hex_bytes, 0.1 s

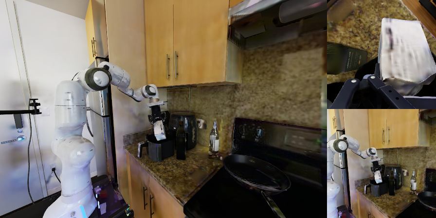R -43 260 865, 17 91 -39, -98 19 1, 73. Camera 528, 0 15 99, 100 2 0

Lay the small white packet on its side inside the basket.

75B7FD7F081785E6DC9FB
